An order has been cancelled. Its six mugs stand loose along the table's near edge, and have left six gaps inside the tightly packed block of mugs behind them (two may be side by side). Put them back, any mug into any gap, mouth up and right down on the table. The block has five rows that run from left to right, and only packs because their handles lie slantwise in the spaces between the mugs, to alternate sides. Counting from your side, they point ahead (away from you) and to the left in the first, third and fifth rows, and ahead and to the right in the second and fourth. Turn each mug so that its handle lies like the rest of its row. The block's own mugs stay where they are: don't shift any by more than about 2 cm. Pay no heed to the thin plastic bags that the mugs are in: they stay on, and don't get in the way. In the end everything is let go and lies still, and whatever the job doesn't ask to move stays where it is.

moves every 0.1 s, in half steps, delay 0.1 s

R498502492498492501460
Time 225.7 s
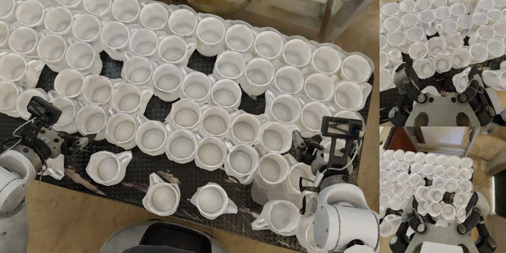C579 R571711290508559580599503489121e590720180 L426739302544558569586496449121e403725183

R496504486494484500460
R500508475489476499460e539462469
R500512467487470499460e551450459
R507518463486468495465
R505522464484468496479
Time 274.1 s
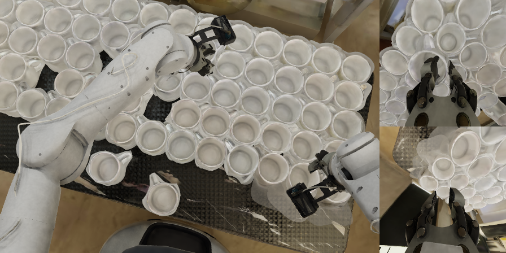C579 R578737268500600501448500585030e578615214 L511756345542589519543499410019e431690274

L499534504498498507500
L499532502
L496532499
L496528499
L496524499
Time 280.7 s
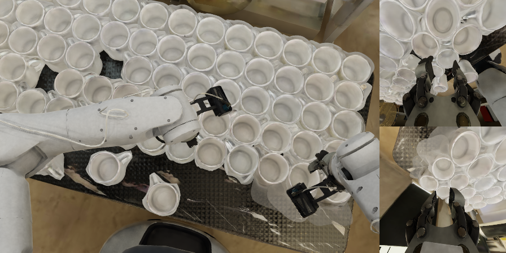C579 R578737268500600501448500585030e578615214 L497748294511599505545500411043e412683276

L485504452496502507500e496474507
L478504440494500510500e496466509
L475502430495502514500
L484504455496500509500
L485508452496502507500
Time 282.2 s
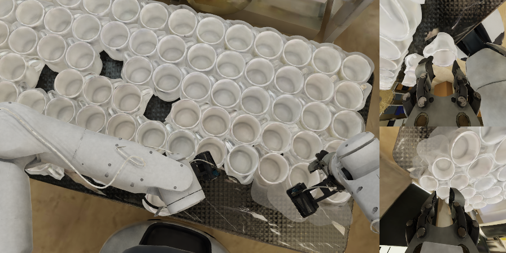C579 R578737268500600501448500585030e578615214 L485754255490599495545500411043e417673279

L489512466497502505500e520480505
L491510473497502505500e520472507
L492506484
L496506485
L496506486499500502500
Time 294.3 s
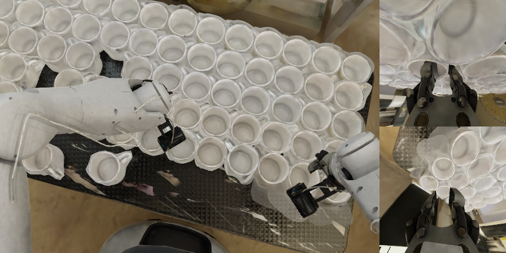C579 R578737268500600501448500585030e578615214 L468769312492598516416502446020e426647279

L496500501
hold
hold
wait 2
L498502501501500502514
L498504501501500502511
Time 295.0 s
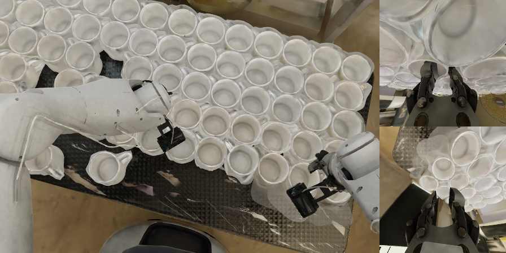C579 R578737268500600501448500585030e578615214 L468770312491598516415501447021e428647279

L498504501500500500508
L497504497
L497504497
L497504497
L497504497
L497502497
L497502497
L497502497
L497502497
L497502497
L497502497
L497502497
L497502497
hold
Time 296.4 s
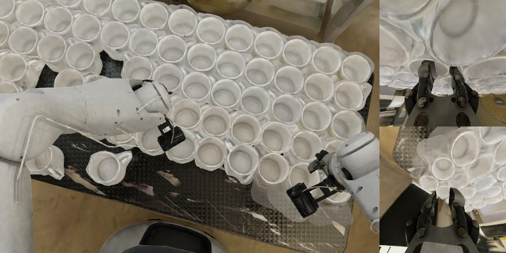C579 R578737268500600501448500585030e578615214 L468770313491598516416501446030e428647279

hold
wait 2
L500480500
L500458500
L502424501500504500500
L502404499500506500500
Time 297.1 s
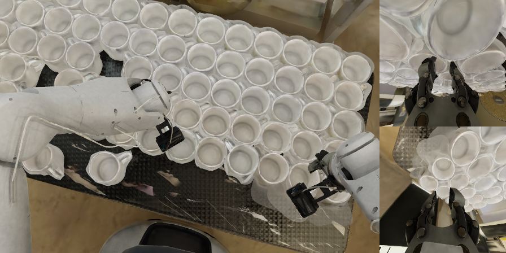C579 R578737268500600501448500585030e578615214 L467765312491598515415500447030e426643278

L494412493501520498514
L483430484499532496514
L474464472495536497510e469450475
L472486474496538499500e482462478
L468496473496540501500
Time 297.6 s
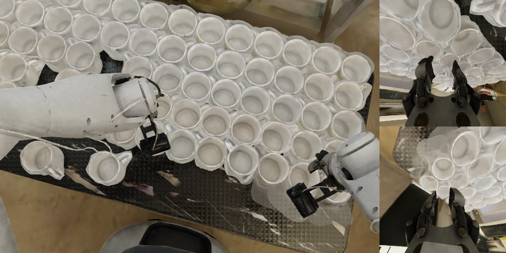C579 R578737268500600501448500585030e578615214 L463749307496599514405501469043e417630272

L470496473496538499500
L472498472496538499500
L472498472496538501500
L471498470496538501500
L472498472496538501500
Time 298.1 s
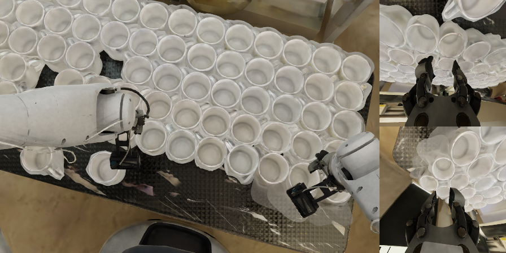C579 R578737268500600501448500585030e578615214 L456749300501599511400500504044e413624269

L470498473496538501500
L470498473496538501500
L470498471496538501500
L470498473497538503500
L470498473497538503500
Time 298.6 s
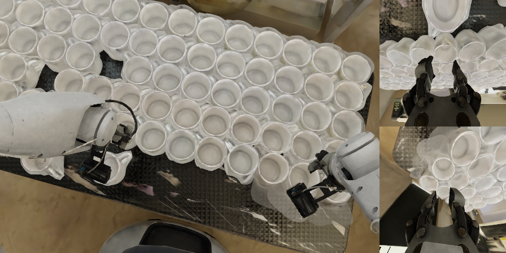C579 R578737268500600501448500585030e578615214 L449749293503600507408500539044e410620265

L472498472497538503500
L472504472497538503500
L472510472497540505500
L470518473497538505500
L475522476499532502500e499506504
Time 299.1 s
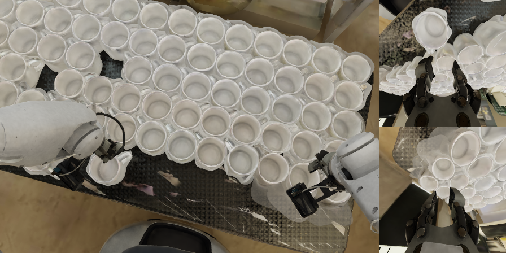C579 R578737268500600501448500585030e578615214 L442751285502600503428500569044e410617263

L481518482499522502500e498508507
L487516483498518501500
L491514488498518501500
L490514486499514502500
L494510491499512502500
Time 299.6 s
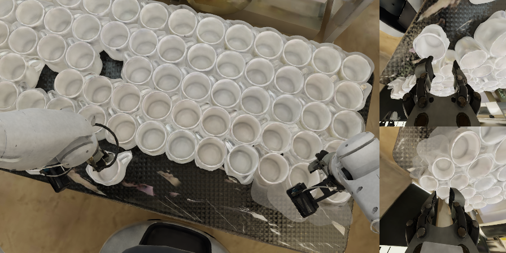C579 R578737268500600501448500585030e578615214 L437755281500600501442499582044e410619264

L494508491498510501500
L495508495500508500500
L497508497500506500500
L497510497500506500500
L498510499
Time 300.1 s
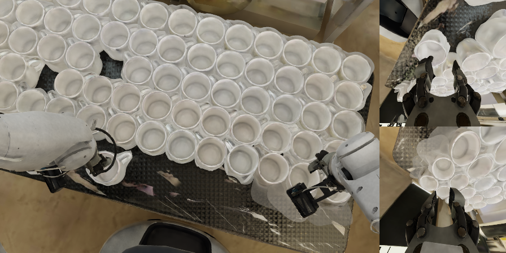C579 R578737268500600501448500585030e578615214 L436757280500600500449499586044e411619265

L499506498
hold
hold
hold
L501512502
L501524502501498502500
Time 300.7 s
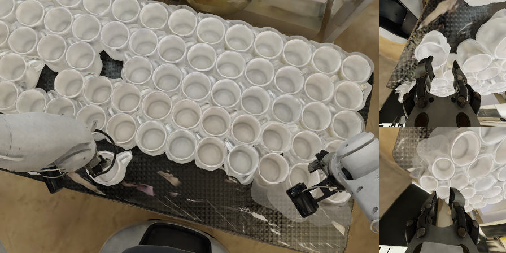C579 R578737268500600501448500585030e578615214 L435759279500600500450500586044e412621266

L501530502
L503530503
L501526502
L501520502
L501516504
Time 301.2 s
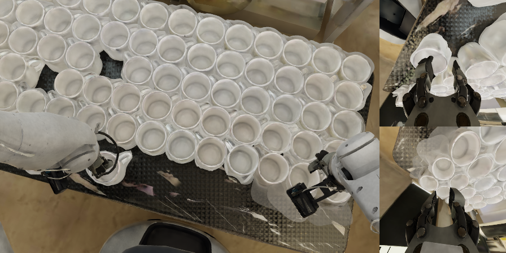C579 R578737268500600501448500585030e578615214 L435765279499600500449499586044e414626270

L501510504
L501510504
L503510503
L503512503
L501512504
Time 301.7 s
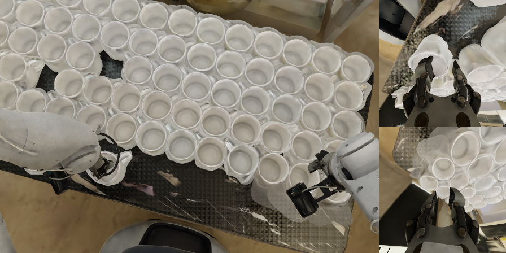C579 R578737268500600501448500585030e578615214 L435768279499600500449499586044e414629271

L501508504
L502502506
L502500506
L501500504
hold
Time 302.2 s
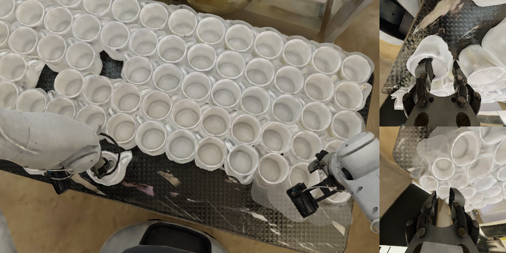C579 R578737268500600501448500585030e578615214 L435769279499600500449499586044e415630272

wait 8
L500500500500500500494
L500500500500500500494
L500500500500500500488
L500500500500500500488
L500500500500500500488
L500500500500500500488
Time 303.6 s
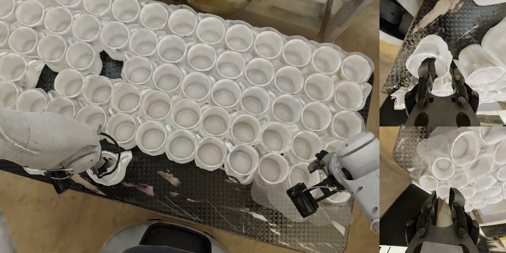C579 R578737268500600501448500585030e578615214 L435769279499600501449499586029e415630272

L500500500500500500488
L500500500500500500488
L500500500500500500489
L500500500500500500494
L500482500500500500494
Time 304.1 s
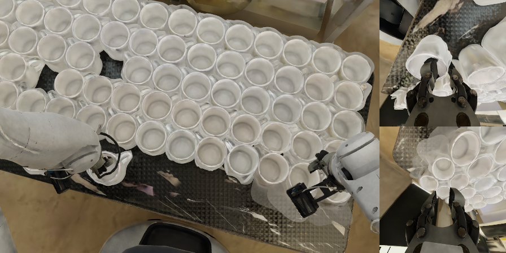C579 R578737268500600501448500585030e578615214 L435769279499600501449499586020e414629271

L500464500500500500494
L500430500500500500504
L500406500
L501392504
L501392504
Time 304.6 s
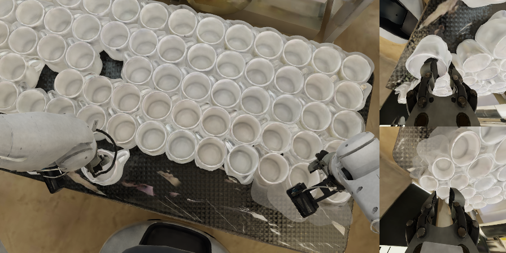C579 R578737268500600501448500585030e578615214 L435755279498600500449499586020e412619264

L501412518499488498500
L499434533499476496500
L495466553498468494500
L495486559497462495500
L493498560497460495500
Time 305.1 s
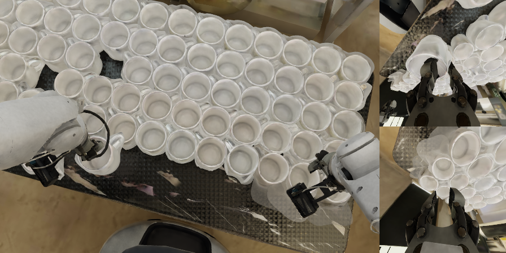C579 R578737268500600501448500585030e578615214 L435739286501600498435502576020e407609254

L495500559497460495500
L495500559497460495500
L496500561497460495500
L495500559498460492500
L495500559498462492500
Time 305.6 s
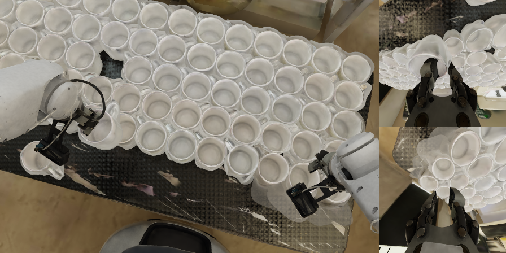C579 R578737268500600501448500585030e578615214 L434739300507600496413508548020e405615259

L495500557498462492500
L495500559498460494500
L495500559498460492500
L497498561500462492500
L496498561500460492500
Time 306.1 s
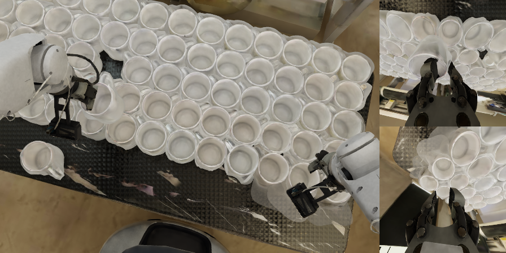C579 R578737268500600501448500585030e578615214 L433739315514599498402514515020e403621263

L495498559500460492500
L495500559500460494500
L495500559500462494500
L496502557502464491500
L496504549502468493500
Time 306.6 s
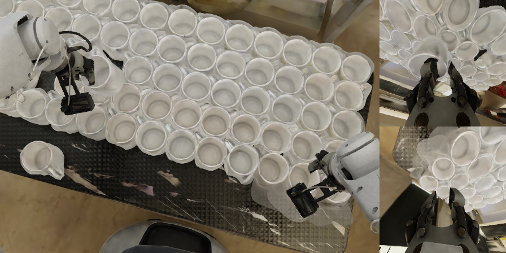C579 R578737268500600501448500585030e578615214 L432739330519598504404519481020e403627268

L498504538503476495500
L500504531503482495500
L498504525501484496500
L497504521501486498500
L499502519501488498500
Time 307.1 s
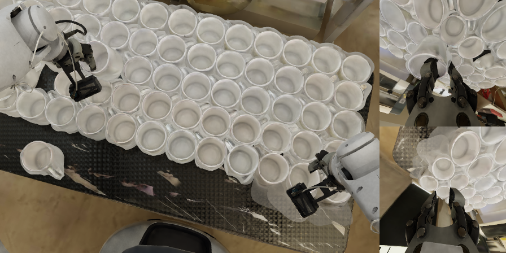C579 R578737268500600501448500585030e578615214 L431741338521597509410523463020e403632270

L500502516501490498500
L500502516501490498500
L501500512501494498500
L501502510501494498500
L501504510501494498500
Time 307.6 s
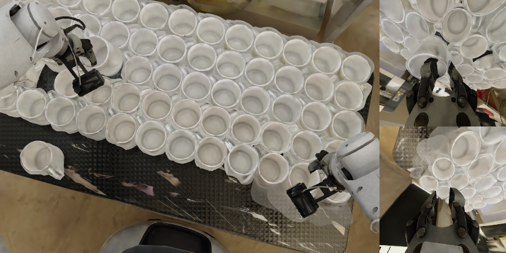C579 R578737268500600501448500585030e578615214 L431742341521597511413524457020e403634271

L500502508
L500498506
L501496504
L502496501
L502496501
